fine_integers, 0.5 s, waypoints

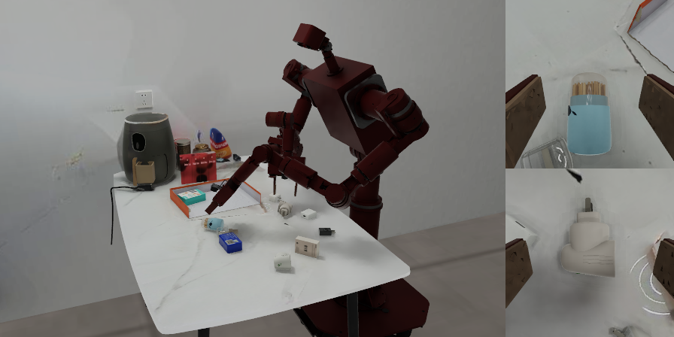R 260 42 90, 17 29 -94, 86 -51 0, 74. L 563 77 91, 53 -36 -77, -56 -83 0, 58. Camera 986 1678 841, -32 -88 -34, -94 34 0
26025,4162,9039,-25568,-14477,-4461,7396,56338,7720,9089,26549,-8167,9624,5833

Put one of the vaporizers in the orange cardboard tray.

25555,3952,1935,-25725,-14256,-4562,7400,56337,7725,9092,26541,-8168,9612,5806
